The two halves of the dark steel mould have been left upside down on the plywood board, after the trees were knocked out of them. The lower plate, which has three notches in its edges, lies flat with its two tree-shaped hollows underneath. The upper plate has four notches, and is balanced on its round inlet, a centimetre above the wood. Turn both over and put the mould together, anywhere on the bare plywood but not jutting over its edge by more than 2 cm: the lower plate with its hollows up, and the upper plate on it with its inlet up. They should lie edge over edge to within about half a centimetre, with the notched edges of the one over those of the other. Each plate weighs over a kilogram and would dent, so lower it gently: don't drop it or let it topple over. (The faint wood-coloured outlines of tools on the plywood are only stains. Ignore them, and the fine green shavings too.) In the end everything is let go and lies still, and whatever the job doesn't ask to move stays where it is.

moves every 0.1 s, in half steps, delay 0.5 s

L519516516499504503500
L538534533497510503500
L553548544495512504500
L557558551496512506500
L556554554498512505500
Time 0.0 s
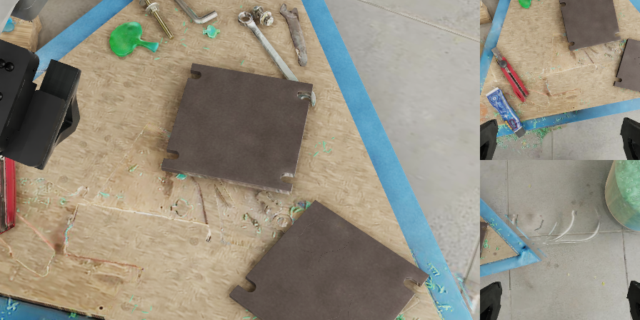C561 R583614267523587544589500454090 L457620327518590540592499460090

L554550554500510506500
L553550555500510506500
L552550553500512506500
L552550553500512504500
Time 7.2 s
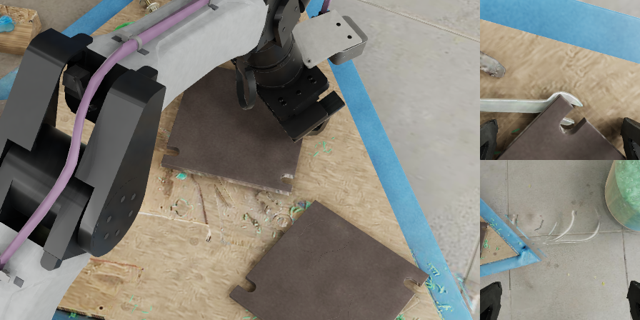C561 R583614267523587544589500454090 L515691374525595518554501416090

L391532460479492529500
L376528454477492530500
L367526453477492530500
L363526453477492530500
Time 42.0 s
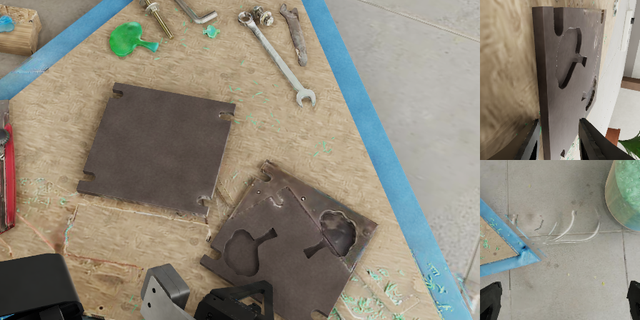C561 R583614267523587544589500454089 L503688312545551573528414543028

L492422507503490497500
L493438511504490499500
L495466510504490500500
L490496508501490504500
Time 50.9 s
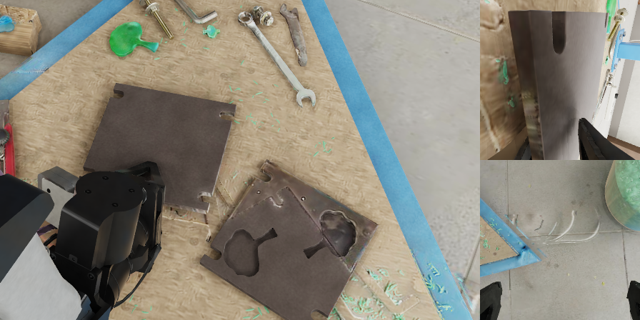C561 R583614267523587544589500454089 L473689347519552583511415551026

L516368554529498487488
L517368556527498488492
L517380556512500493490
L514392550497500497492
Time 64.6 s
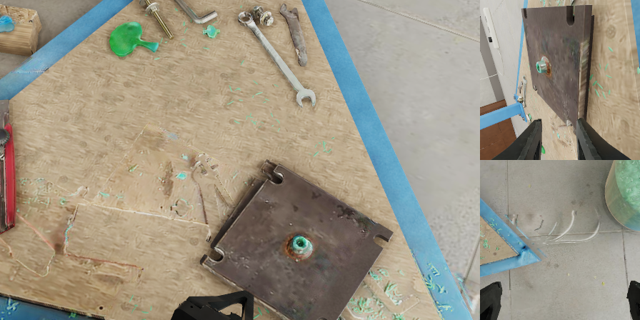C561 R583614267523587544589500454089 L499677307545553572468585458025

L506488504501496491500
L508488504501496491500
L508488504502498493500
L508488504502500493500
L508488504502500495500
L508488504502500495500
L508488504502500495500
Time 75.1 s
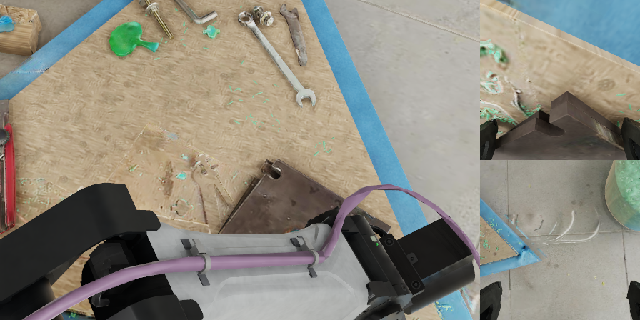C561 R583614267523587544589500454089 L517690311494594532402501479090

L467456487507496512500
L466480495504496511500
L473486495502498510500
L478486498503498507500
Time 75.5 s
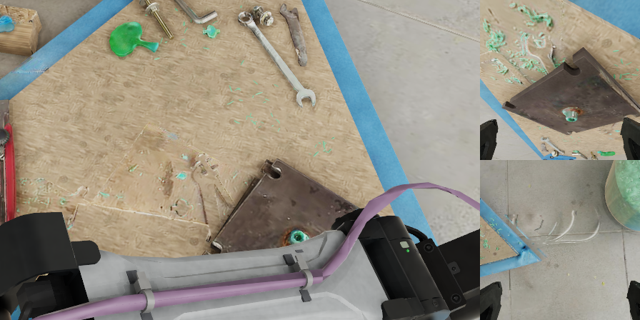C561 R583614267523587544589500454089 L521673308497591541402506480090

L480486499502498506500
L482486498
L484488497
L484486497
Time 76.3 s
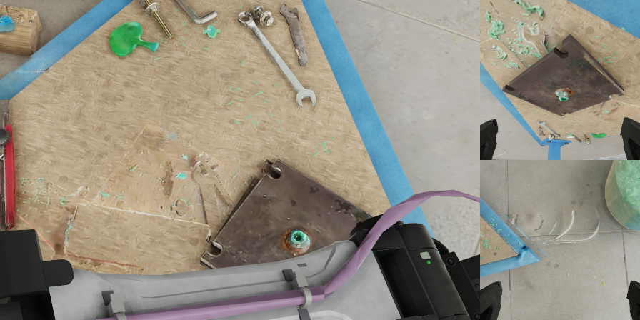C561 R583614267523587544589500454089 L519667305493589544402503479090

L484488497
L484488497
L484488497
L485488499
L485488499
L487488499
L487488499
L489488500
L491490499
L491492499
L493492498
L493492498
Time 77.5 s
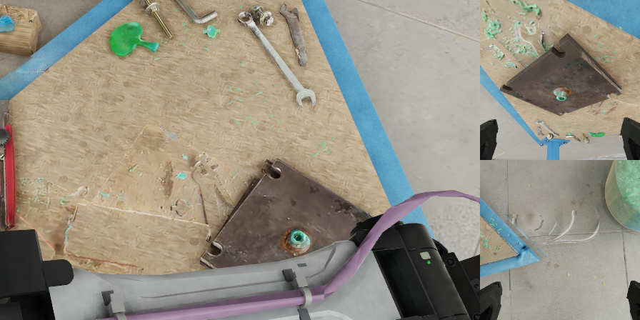C561 R583614267523587544589500454089 L519667305492589545402502478090

L495522504494502500500
L495552508487502499500
L495552504487502499500
L498564505483504500500
L503568503480506499500
L503578503479506501500
L497566499482506504500
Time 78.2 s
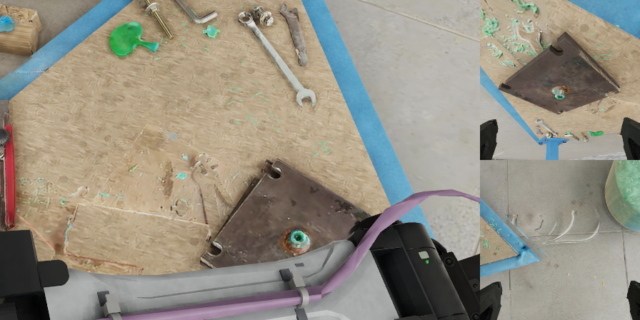C561 R583614267523587544589500454089 L518667305492589545402502478090

L499558498484506502500
L499552496485506501500
L497552499485504501500
L495554498486504503500
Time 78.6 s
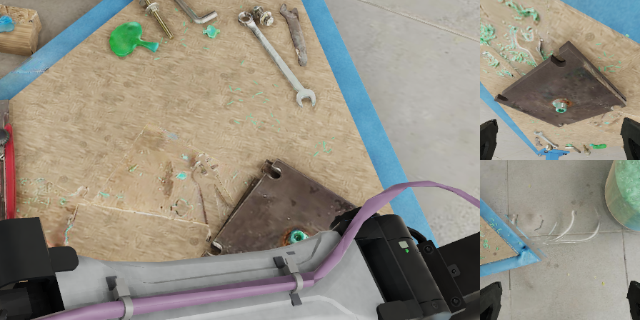C561 R583614267523587544589500454089 L518673307494591540403504478090

L494550496487506505500
L494548496487506505500
L492546496487504505500
L490546495487504505500
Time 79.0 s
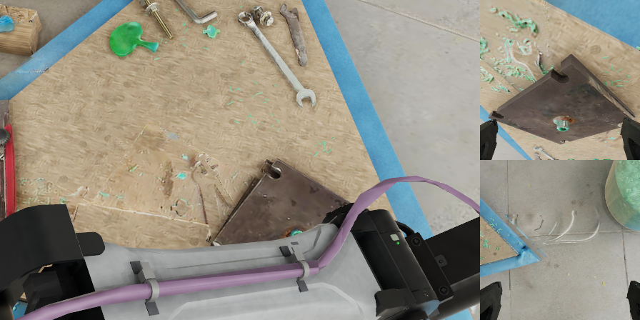C561 R583614267523587544589500454089 L518678308495593536402504478090

L489542493487504505500
L490536491489504504500
L492532490491504505500
L490530491491504505500
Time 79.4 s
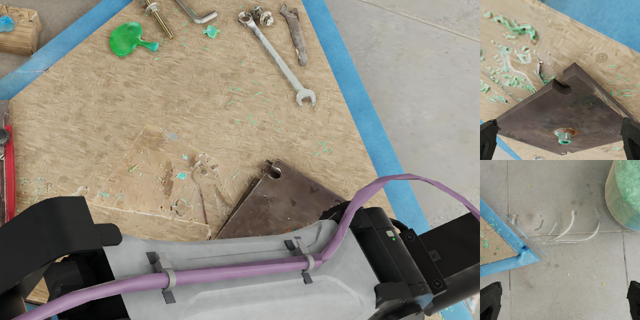C561 R583614267523587544589500454089 L519682309496594533402504479090

L490530491491504505500
L489530489491504505500
L488530490492504507500
L488528490490504508500
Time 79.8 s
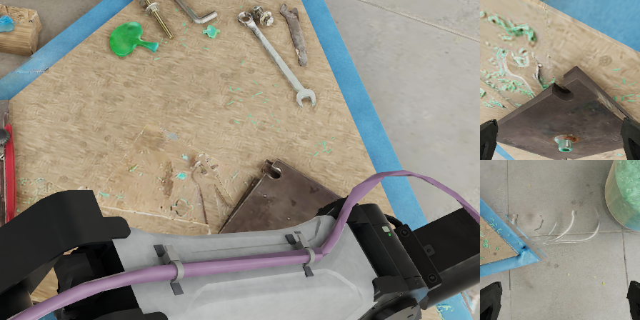C561 R583614267523587544589500454089 L519684310496595532402504479090

L488528490492504507500
L488528490492504507500
L488528490492502507500
L488528490489502506500
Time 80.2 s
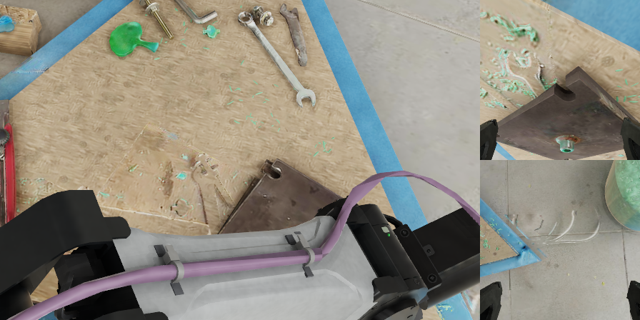C561 R583614267523587544589500454089 L519684310497595532402504479090

L489528489489504506500
L488528490489504506500
L488528490492504507500
L488528492492502507500
L488528492492502507500
L488528490492502507500
L488526490491502505500
L489526489491502505500
L489526489491504505500
L488526490492504507500
L488526490491502505500
L488526490491502505500
L489526489491502505500
L488526492491502505500
L484540487492502507500
L479556484492502507500
L479560484492502507500
L485556488491502505500
L493546494493502503500
L496542495493504503500
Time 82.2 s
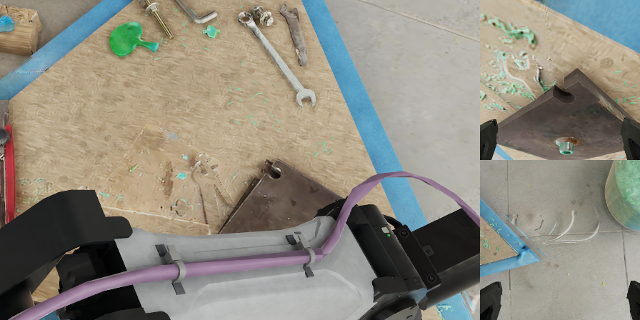C561 R583614267523587544589500454089 L519684310497595532402504479090

L482538498492502507500
L471536502492502512500
L457532510494500517500
L450530514497498520500
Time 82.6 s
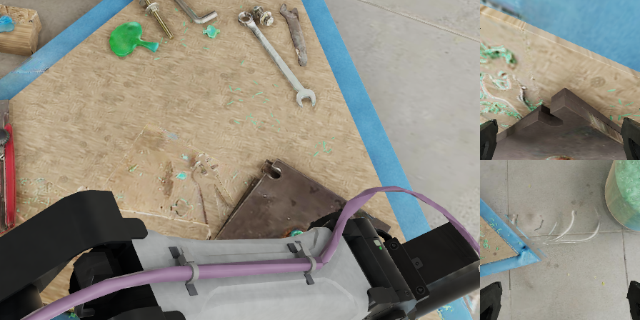C561 R583614267523587544589500454089 L517689309495595531402502479090

L452528509497500520500
L447528513499498522500
L441528520501496525500
L436528524502494527500
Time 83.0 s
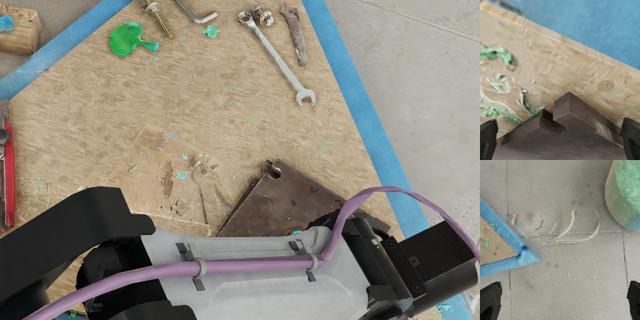C561 R583614267523587544589500454089 L517690310495595531402502479090

L436528524502494527500
L433528527503494526500
L432528530505492526500
L432526530507492525500
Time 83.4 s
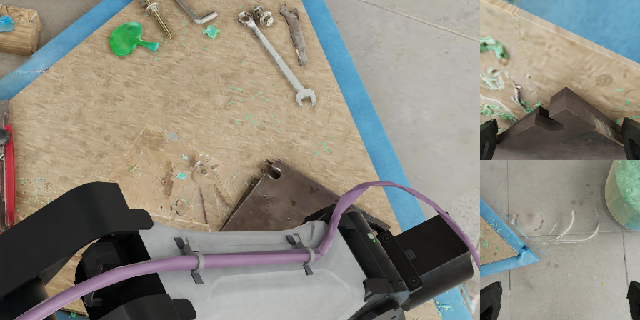C561 R583614267523587544589500454089 L516690311495595531402502479090

L429526533507492525500
L426526536508492527500
L427526538510492526500
L427526538510490526500
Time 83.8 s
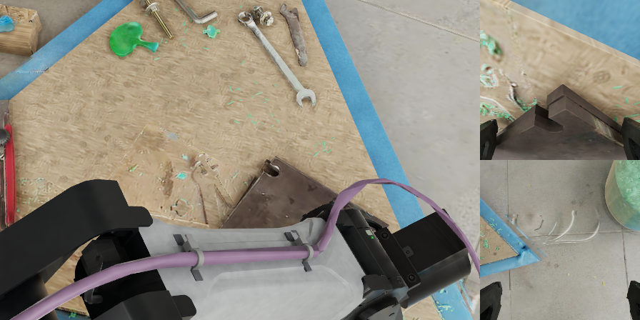C561 R583614267523587544589500454089 L516691312495595531402501480090

L427526538510490526500
L432524534509492524500
L433524533509492524500
L433526533509492524500
L433524533509492524500
L433524533509492524500
L433524533509492524500
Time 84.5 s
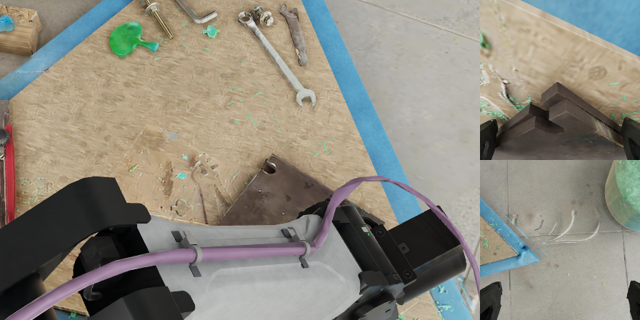C561 R583614267523587544589500454089 L515691312494595531402500480090

L433524533509492524500
L451516523507494519500
L467508510504496511500
L484500502502498506500
L499492492500500500500
L500458487507500502500
L500424483511500502500
L499394479517498504500
L500382477518498504500
L494390472518498508500
L484398468517496511500
L478434476511496513500
L478464487506496511500
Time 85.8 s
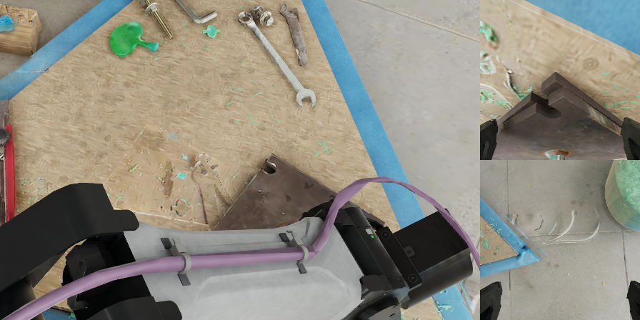C561 R583614267523587544589500454089 L515685311494594534402501479090

L477488496502496510500
L484496497500498506500
L491496499
L494496500
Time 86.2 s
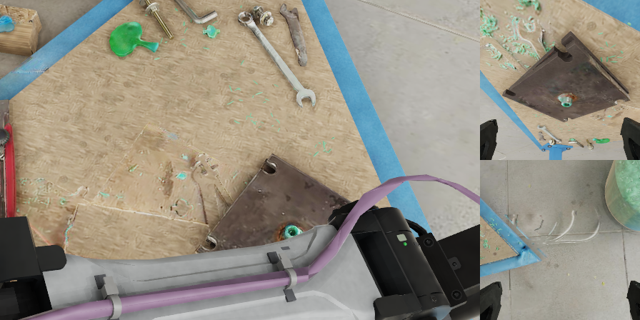C561 R583614267523587544589500454089 L518668308495590543402504480090

L494496500
L494496500
L496496500
L495496498
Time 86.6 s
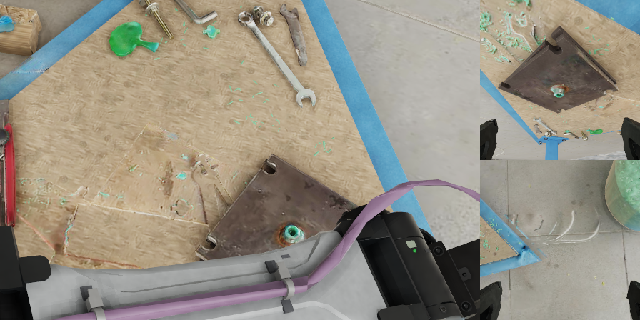C561 R583614267523587544589500454089 L517665306491589545402501479090

L496496500
L496496500
L496496500
L496496500
L496496500
L496496500
L497496499
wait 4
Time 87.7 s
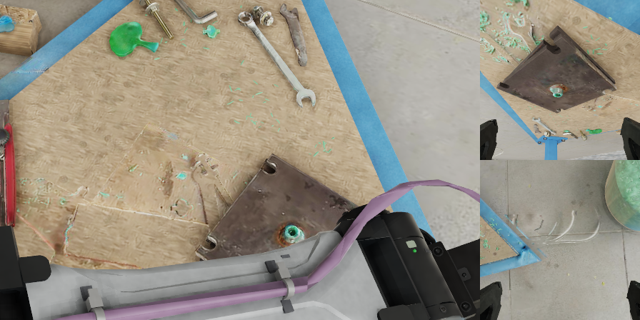C561 R583614267523587544589500454089 L516665306491589545402500479090

L492506529492494496500
L484514555485490493500
L482520571478488491500
L486526578472488489500
L497534572470492488500
L501546566468496488500
L498558563465496492500
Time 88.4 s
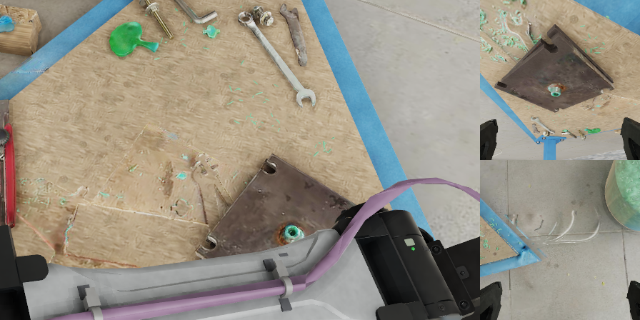C561 R583614267523587544589500454089 L515665308490589544403500477090

L496560563463494492500
L495556562465494492500
L489560557463494492500
L485562552461494493500
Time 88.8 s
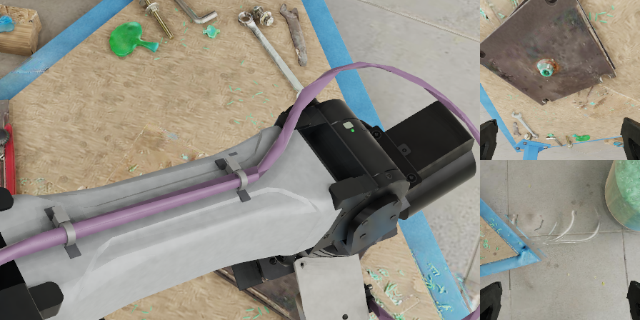C561 R583614267523587544589500454089 L510665322490593534406503465090

L488564549461494493500
L489574540460492496500
L491576527460494496500
L493576515463494497500
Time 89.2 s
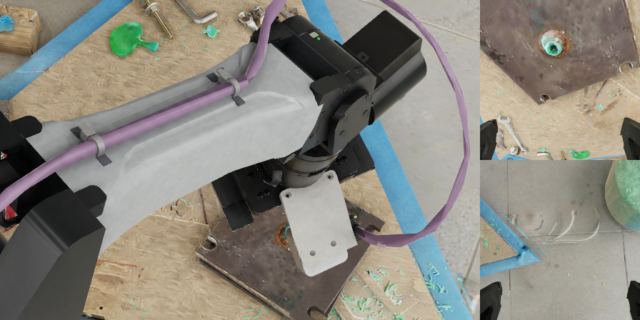C561 R583614267523587544589500454089 L507670336492597522410503457090

L491570505467496497500
L493554494471498498500
L497550486478502498500
L501550480482504496500
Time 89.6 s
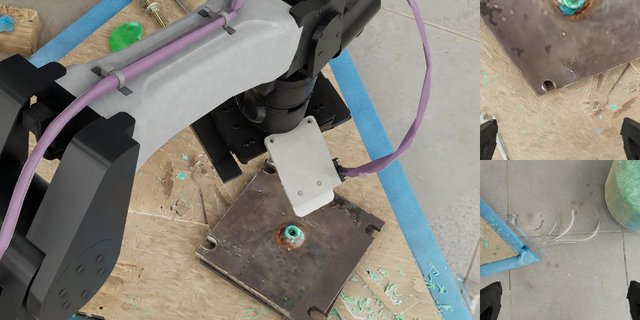C561 R583614267523587544589500454089 L504676348494599510414500449090

L504552482484504497500
L501558480485504499500
L500562483485504499500
L499562481485504499500
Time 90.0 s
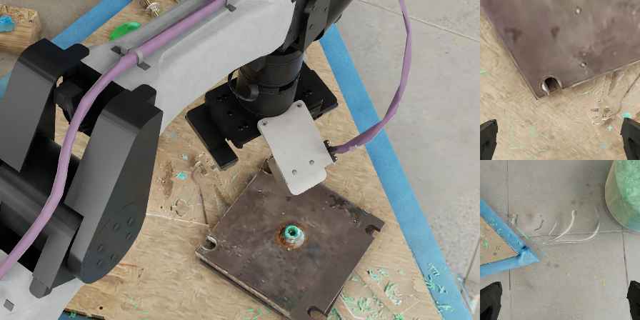C561 R583614267523587544589500454089 L503682353495600500416496446090

L500562483487504499500
L500562483487504499500
L500558483487502499500
L503552484489502498500
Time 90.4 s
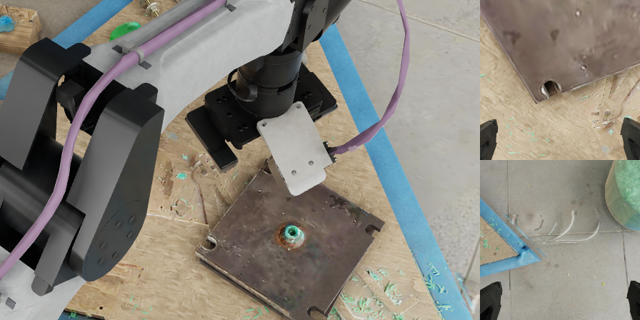C561 R583614267523587544589500454089 L503683352495600499416495446090

L503548484487502499500
L501546485487502499500
L501544485487504499500
L501542485487504499500
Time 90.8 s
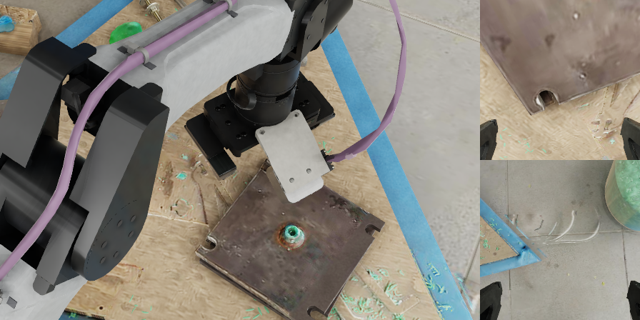C561 R583614267523587544589500454089 L503686352495600498416495446090

L501542485487502499500
L503542484487502499500
L503542484487502499500
L501542485487502499500
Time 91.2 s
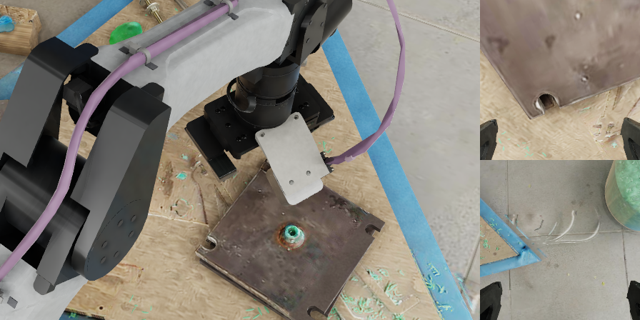C561 R583614267523587544589500454089 L503687352495600499416495446090

L501542485487502499500
L501542485487502499500
L501542485487502499500
L503542484487502499500
L501536487489502498500
L501522491493502498500
L500512494
L500512494
L498512494
L498514494
L498512494
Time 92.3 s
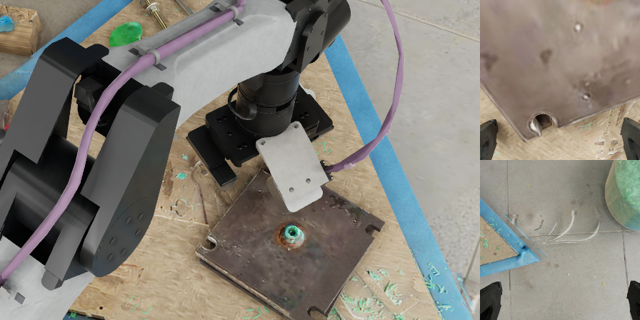C561 R583614267523587544589500454089 L503691351495600495416493447090

L498512494
L498512494
L498512494
L498512494
L498512494
L498512494
L498512494
L498512494
L489514487
L480514480494500502500
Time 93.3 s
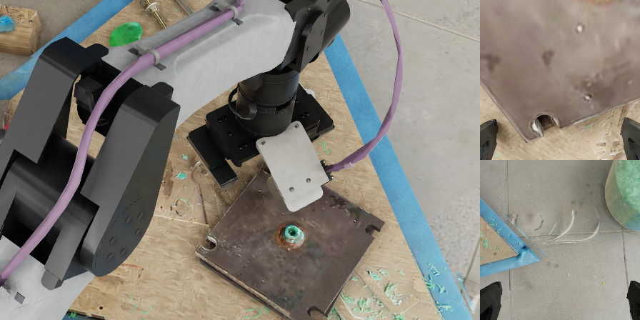C561 R583614267523587544589500454089 L503691351496600494415493447090

L478514476493500503500
L474512471492502507500
L472512466489502511500
L468512461487500511500
L462512456484500514500
L459512453481500518500
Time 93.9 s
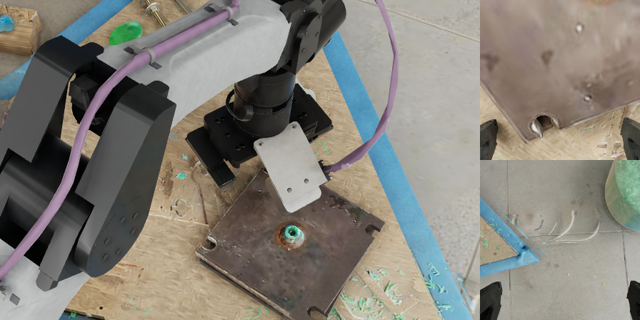C561 R583614267523587544589500454089 L503691351498600495415496447090

L450512446478500521500
L443512438475500524500
L434512431472500528500
L429512428469500531500
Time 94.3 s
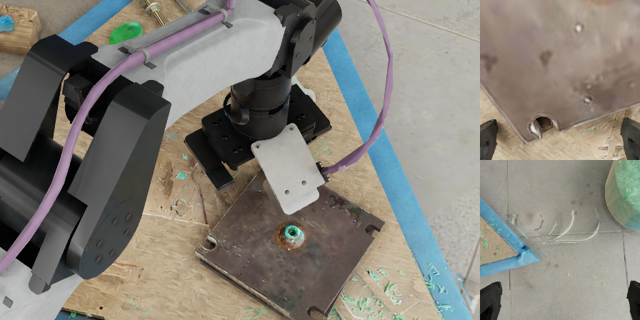C561 R583614267523587544589500454089 L503691351500600497415498447090

L429512430471500530500
L429512428469500531500
L426514427469500531500
L426514427470500533500
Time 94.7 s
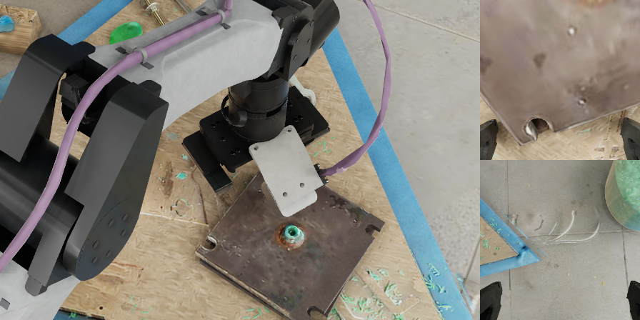C561 R583614267523587544589500454089 L502691350500600496415498447090

L426514427470500533500
L425514425468500533500
L422514422466500534500
L422514422466500534500
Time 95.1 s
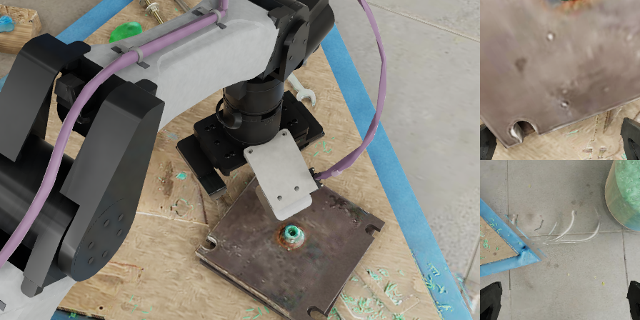C561 R583614267523587544589500454089 L501691348498600494415495447090

L419512421466500534500
L419512419465502537500
L421512420465502537500
L423514420465502537500
